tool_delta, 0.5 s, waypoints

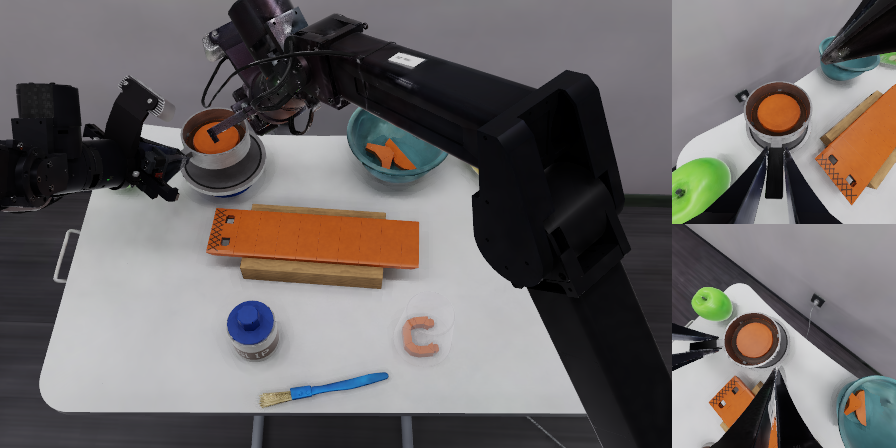R -108 555 518, -38 80 46, 78 1 63, 0. L -222 602 483, 54 61 58, 75 -3 -66, 16. Camera 708, -1 85 53, 100 1 0

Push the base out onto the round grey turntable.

R519473505500506500500 L508499497500503502484
